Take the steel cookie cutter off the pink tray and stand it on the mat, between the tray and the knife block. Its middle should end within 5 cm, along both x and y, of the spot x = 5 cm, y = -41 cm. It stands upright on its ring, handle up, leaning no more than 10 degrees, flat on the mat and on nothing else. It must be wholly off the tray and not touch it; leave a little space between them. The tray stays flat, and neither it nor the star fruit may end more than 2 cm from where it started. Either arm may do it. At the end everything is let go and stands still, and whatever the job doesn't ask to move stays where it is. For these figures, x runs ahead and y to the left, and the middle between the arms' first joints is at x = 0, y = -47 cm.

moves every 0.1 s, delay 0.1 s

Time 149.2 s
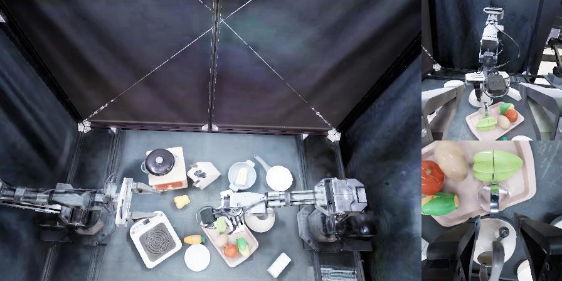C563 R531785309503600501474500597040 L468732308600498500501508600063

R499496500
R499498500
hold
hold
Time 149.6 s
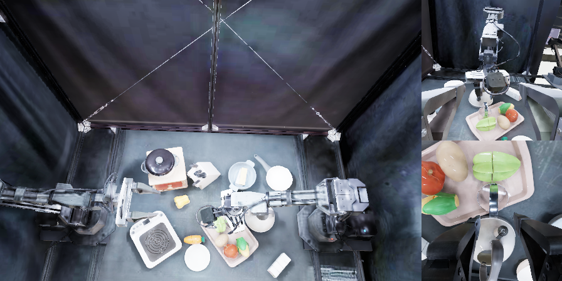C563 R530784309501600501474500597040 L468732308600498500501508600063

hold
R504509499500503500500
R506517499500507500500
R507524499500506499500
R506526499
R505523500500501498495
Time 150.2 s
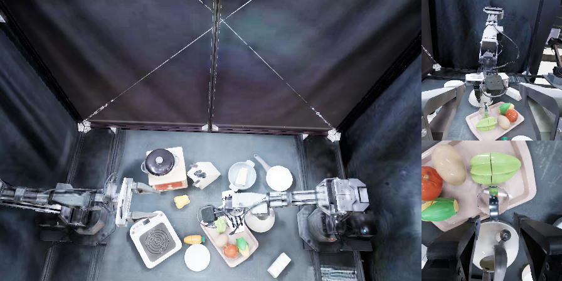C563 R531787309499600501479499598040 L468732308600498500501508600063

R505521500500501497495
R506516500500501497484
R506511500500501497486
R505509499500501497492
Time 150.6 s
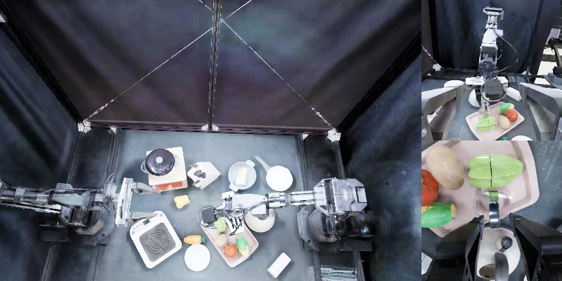C563 R530791309499600501479499598027 L468732308600498500501508600063

R505510500
R505509500
R506509499
R504507500
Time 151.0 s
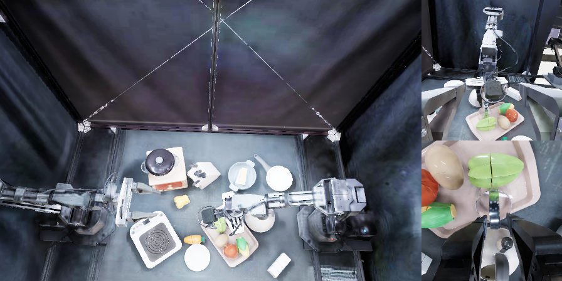C563 R531792309500600501479499598023 L468732308600498500501508600063

R503505500500500499488
R501502500500500500488
R500501500500500500493
hold
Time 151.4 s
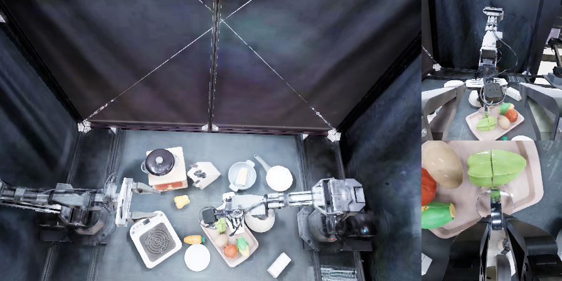C563 R532793309501600501480500598012 L468732308600498500501508600063

hold
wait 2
R500500500500500500489
R500500500500500500489
R501500500500500500492
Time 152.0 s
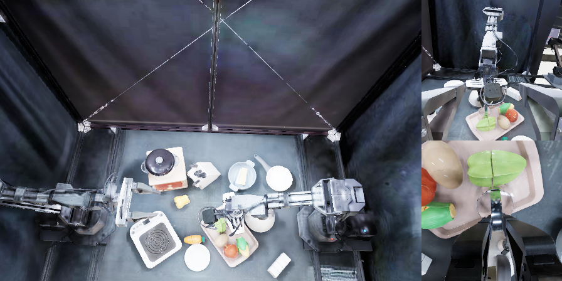C563 R532793309501600501480500598009 L468732308600498500501508600063

R500500500500500500492
R500500500500500500492
R500495500
R500490500
R500479500
R499467500
R496455500
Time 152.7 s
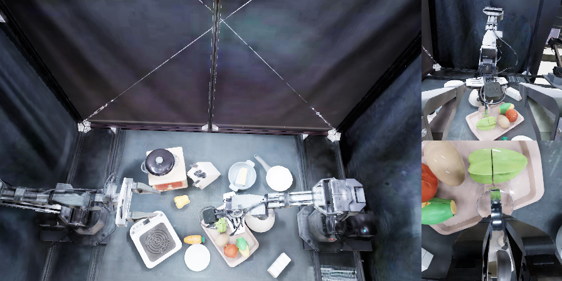C563 R533791308503600500480500598009 L468732308600498500501508600063

R495449500
R496463500
R496478500
R496489501
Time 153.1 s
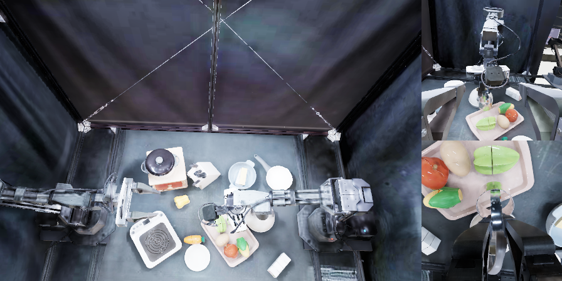C563 R533779308503600500480500598009 L468732308600498500501508600063

R496492501
R496491501
R496491500
R497493500
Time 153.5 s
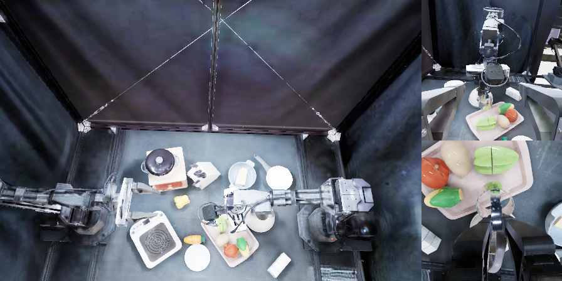C563 R532778308503600500480500598009 L468732308600498500501508600063

R499496500
hold
hold
hold
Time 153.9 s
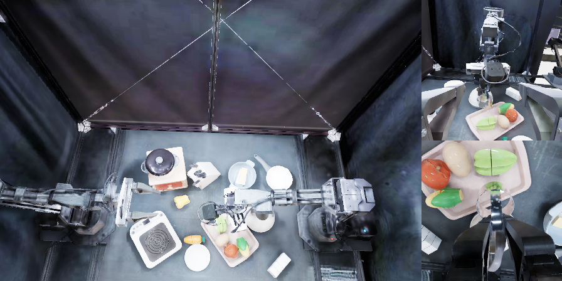C563 R532777309501600501480500598009 L468732308600498500501508600063

hold
R485500503500496500492
R471500506500493500492
R472503506500494499492
R470504507500494498492
R465503509500494498492
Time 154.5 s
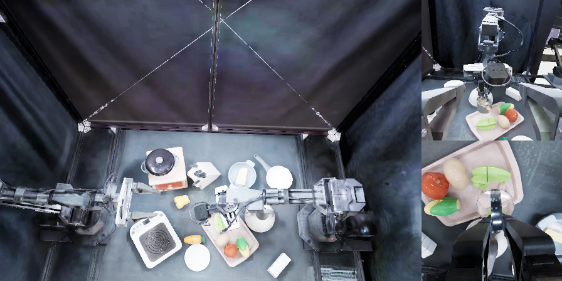C563 R523775310500600501474499596009 L468732308600498500501508600063

R461503509500493499492
R474504507500495499492
R474504507500495499492
R467505507500494499492
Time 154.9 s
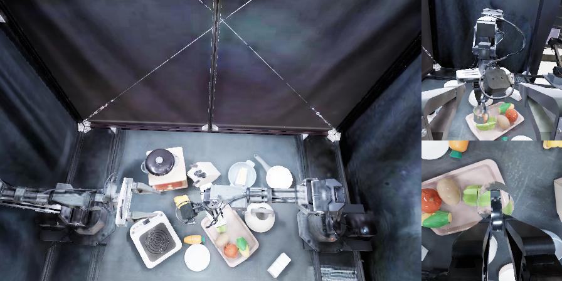C563 R512775312500600501467499594009 L468732308600498500501508600063

R461505509500493499492
R475504507500496499492
R478513507500496499492
R477521505500494499492
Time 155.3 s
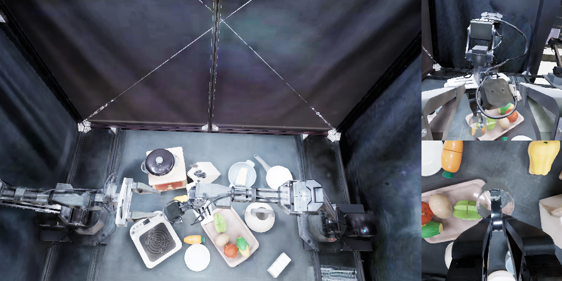C563 R501776314500600501461499592009 L468732308600498500501508600063

R476526506500493499492
R483520506500495499492
R491518503
R496518503
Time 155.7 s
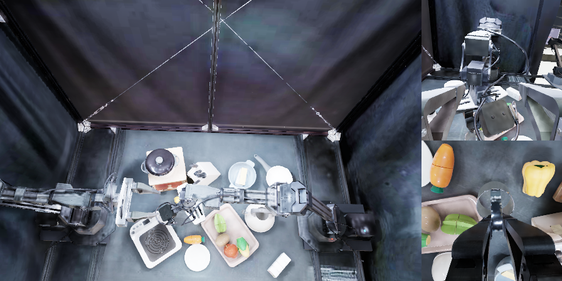C563 R494784315501600501455500590009 L468732308600498500501508600063

R499519502
R501518501
R502518501
R502515501
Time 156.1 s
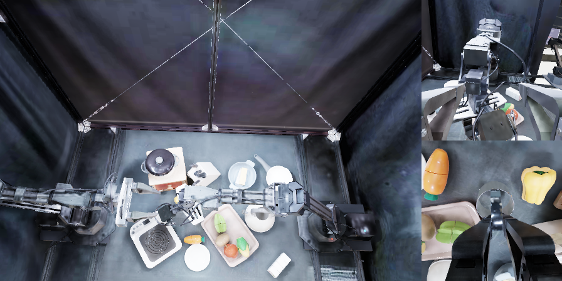C563 R492788315500600501455499589009 L468732308600498500501508600063

R503513501
R503511501
R504513501
R504515501
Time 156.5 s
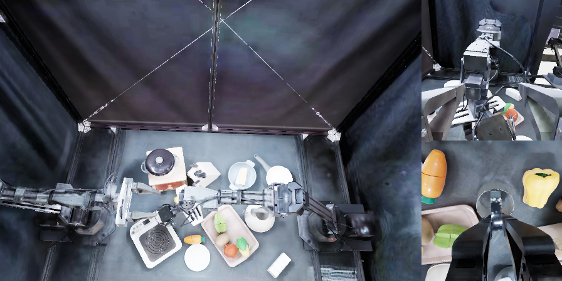C563 R492790315500600501455499589009 L468732308600498500501508600063

R503512501
R503510501
R503507501
R503506501
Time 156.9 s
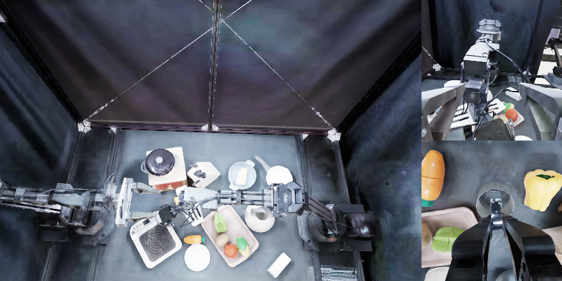C563 R492792315500600501455499589009 L468732308600498500501508600063

R504506501
R504506501
R502504501
R501502501
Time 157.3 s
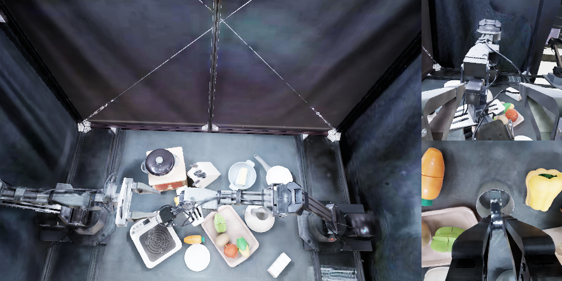C563 R493793316501600501455499589009 L468732308600498500501508600063

R501502500
hold
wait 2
R501500501500500500530
R501501500500500500530
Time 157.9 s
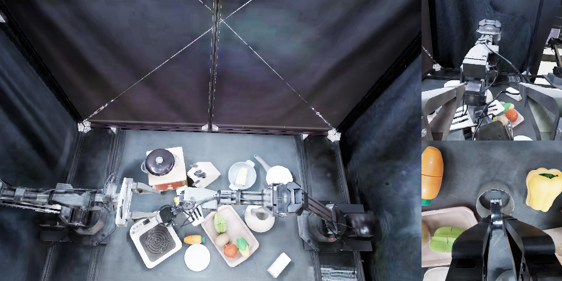C563 R493794316501600501455500589012 L468732308600498500501508600063

R500500500500500500522
R499499498500500501505
R499498498
R499499498
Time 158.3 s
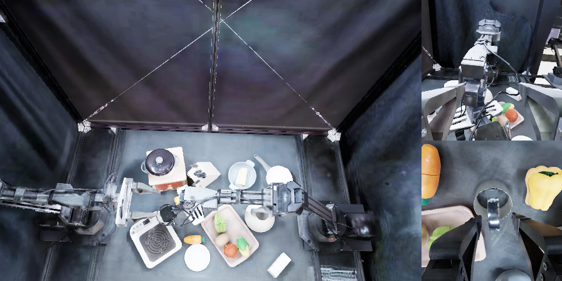C563 R493795317501600501455500589037 L468732308600498500501508600063

R499497498
R499487498500500500510
R499478498500500500510
R501464498500500501515
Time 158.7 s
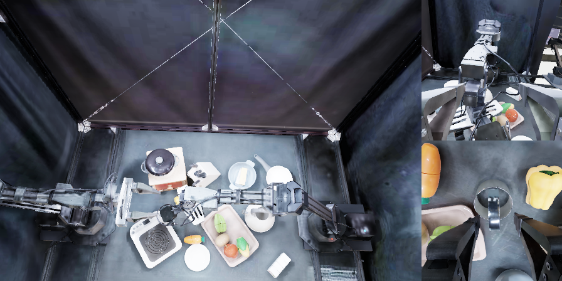C563 R494793317502600501455500589043 L468732308600498500501508600063

R503456498500500502511
R511451498500500503512
R518453499500500503508
R514469499
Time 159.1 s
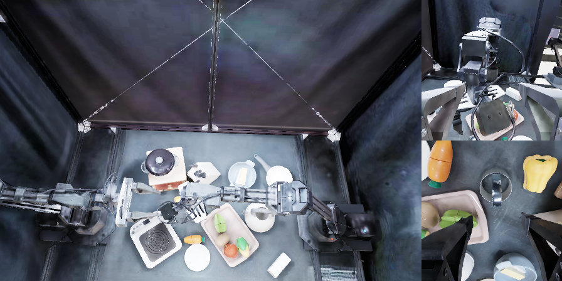C563 R496781316502600501455501589060 L468732308600498500501508600063

R508485500
R503495500
R502497500
R501496501
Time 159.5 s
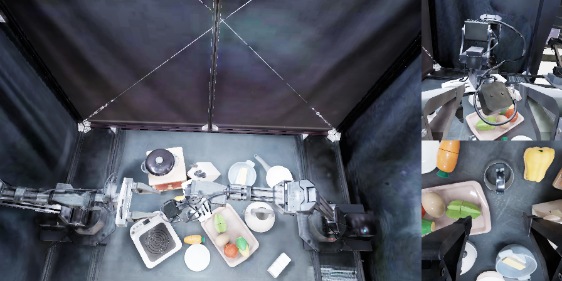C563 R499776316502600501455500589062 L468732308600498500501508600063

R501496501
R500496500
R500498501
hold
hold
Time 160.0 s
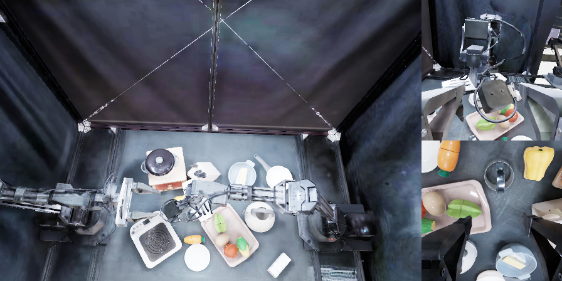C563 R499776316501600501455500589062 L468732308600498500501508600063

hold
hold
hold
hold
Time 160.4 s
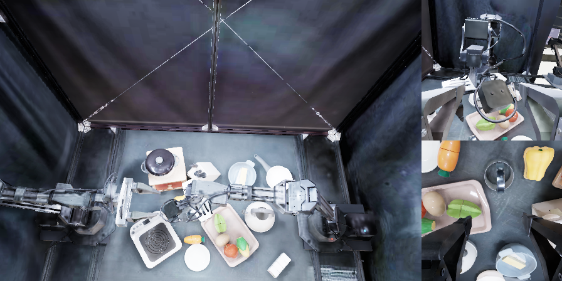C563 R499776316501600501455500589062 L468732308600498500501508600063

hold
hold
hold
hold
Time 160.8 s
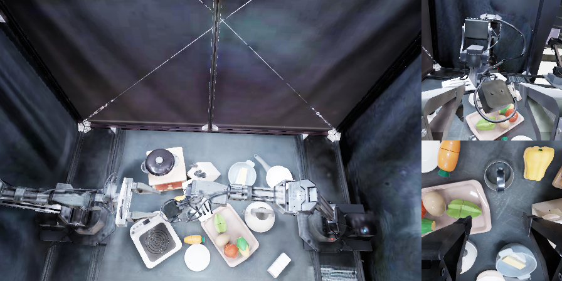C563 R499776316501600501455500589062 L468732308600498500501508600063

hold
hold
hold
hold
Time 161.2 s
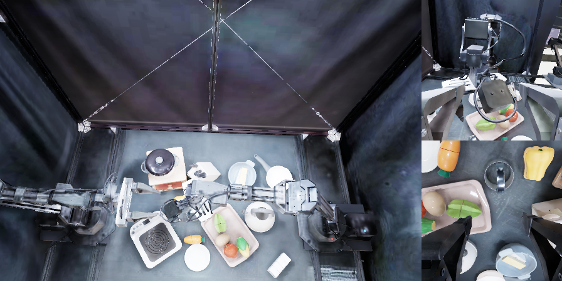C563 R499776316501600501455500589062 L468732308600498500501508600063

done
